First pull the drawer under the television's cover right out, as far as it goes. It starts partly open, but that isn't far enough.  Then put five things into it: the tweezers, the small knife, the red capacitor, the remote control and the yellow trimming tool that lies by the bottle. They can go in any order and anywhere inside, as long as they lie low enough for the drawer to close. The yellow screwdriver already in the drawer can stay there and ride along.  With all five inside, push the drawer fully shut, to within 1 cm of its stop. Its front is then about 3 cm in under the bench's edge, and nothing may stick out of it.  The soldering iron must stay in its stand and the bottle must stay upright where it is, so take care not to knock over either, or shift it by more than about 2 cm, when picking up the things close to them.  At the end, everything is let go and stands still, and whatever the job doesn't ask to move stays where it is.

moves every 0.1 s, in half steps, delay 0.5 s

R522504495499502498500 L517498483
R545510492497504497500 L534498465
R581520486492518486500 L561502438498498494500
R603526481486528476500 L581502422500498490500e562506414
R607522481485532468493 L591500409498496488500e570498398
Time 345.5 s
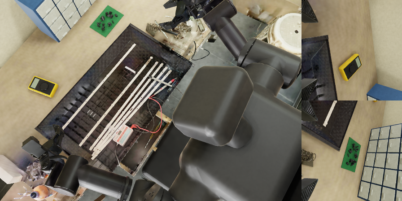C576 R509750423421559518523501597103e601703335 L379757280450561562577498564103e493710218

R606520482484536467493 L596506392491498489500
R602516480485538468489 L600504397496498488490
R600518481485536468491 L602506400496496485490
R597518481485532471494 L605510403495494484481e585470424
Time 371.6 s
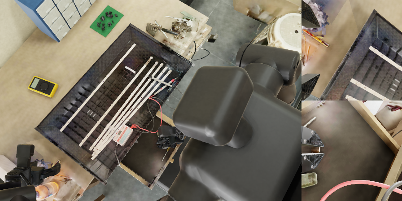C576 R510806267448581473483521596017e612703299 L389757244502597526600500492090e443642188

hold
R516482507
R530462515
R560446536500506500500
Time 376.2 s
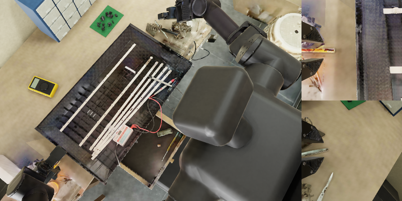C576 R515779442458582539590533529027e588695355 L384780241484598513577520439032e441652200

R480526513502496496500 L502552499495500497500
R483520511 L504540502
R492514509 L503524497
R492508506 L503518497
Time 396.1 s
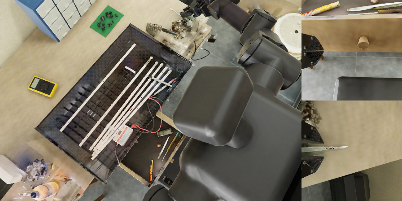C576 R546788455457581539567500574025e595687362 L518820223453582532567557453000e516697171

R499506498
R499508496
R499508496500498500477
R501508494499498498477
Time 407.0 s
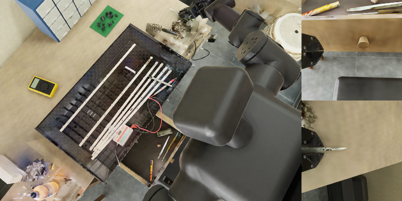C576 R543792457455580540567500575010e586688364 L518820223453582532567557453000e516697171

R503502497
R503504497
R503502497
R503502497
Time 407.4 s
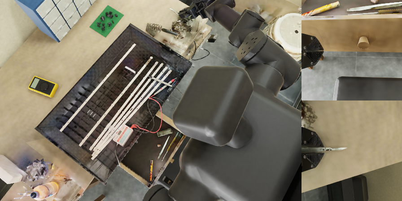C576 R543792457455580540567500574010e586688363 L518820223453582532567557453000e516697171

R502490499
R500476500
R503452503
R502432506
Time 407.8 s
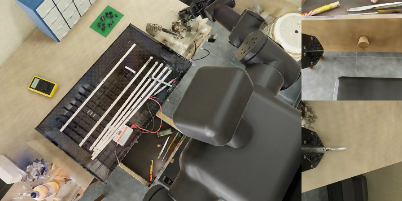C576 R543792457455580540567500575010e587688363 L518820223453582532567557453000e516697171

R503438507
R504452505
R501472504
R498484507
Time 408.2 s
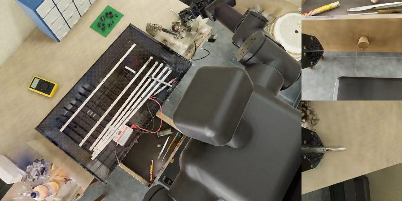C576 R543790455456581538567501574010e591687363 L518820223453582532567557453000e516697171

R497492505
R495490507
R495490507
R493490508
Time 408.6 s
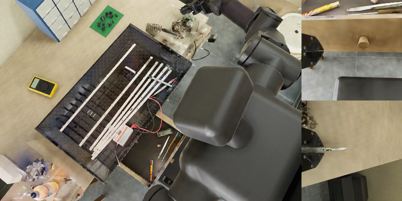C576 R544781455456581539567501574010e601685362 L518820223453582532567557453000e516697171

R495490507
R495490507
R493490508
R496490508
R495490507
R493490508
R493490508
R500480484501498502491
R506468462501496502491
R521458427502490499491
R530454399502486499491
R536454379500482500491
R541458372500482500491
R540460371500480500491
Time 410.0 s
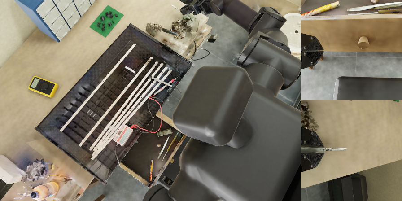C576 R544779452456581538567501575010e605684360 L518820223453582532567557453000e516697171

R537464368498480501491
R537466368501478502491e571456412
R536468366501476502491e561452410
R534474363498476501491
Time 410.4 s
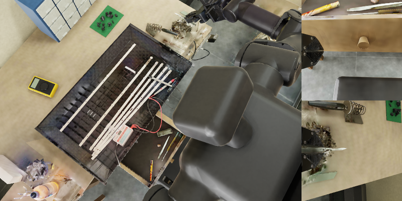C576 R549770432452581534560501580010e625677350 L518820223453582532567557453000e516697171

R533476366498476501491
R534486363497474503491
R534494360497474503491
R531510360497472503491
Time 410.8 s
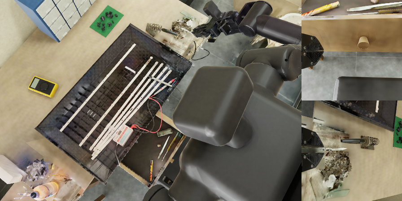C576 R557764406447580527547501588010e641668335 L518820223453582532567557453000e516697171

R529520357497472503491
R518534360497472503491e505484455
R511544360497474503491e501502463
R490552367497474505491
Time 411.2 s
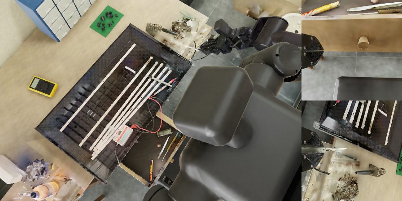C576 R564760380442580518531501595010e649657320 L518820223453582532567557453000e516697171

R479556371495472504491
R456554379498472504491
R437548384499472506491
R422540383498472507491
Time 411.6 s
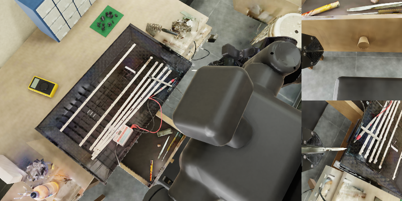C576 R569765352439579505511502599010e652651311 L518820223453582532567557453000e516697171

R416536388497472505491
R405528391497474505491
R401524395498474507491e463576486
R393520396499474508491e457580478
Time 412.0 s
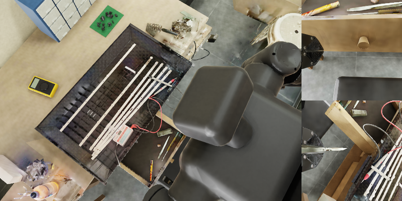C576 R566777327439579493492503600010e650656309 L518820223453582532568557453000e516697171

R393520399499476506491
R389516400498478507491
R387512401498480507492
R388514402499480506492
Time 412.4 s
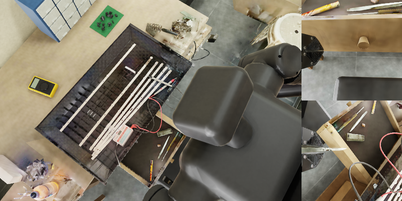C576 R552785304441578480473504596010e645669309 L518820223453582532568557453000e516697171

R386512402499480506492
R383516409499482506492
R382518413499484506500
R391530431498488504500e395562500
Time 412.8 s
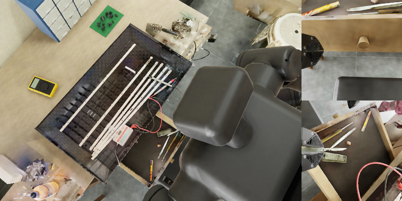C576 R534790283444577470458504591010e635684304 L518820223453582532568557453000e516697171

R500500500500500500500
R500500500500500500500
R503510485
R473496483
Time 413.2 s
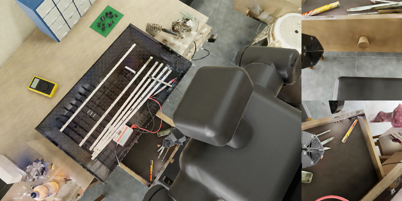C576 R514795264447576463447504584000e621697299 L518820223453582532568557453000e516697171

R491496505
R494498505e499500493
R494498505e499500493
R495498504
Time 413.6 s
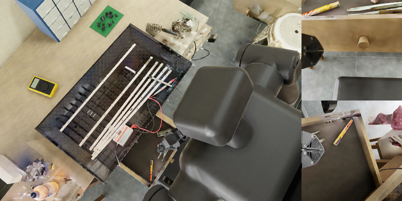C576 R509798258448576461445505583000e614701299 L518820223453582532568557453000e516697171

R498498504
R495498504
R497498503
R497498503
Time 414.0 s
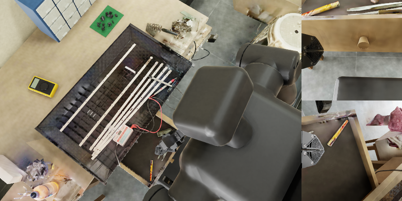C576 R507798256448576460444505583000e612702297 L518820223453582532568557453000e516697171

R507500512506492498514
R516502523512484493507
R528502539521472488509
R533502548527462486500e485514574
R538502554529458485511e475516584
R538502557530456483509
R537502552529458485513
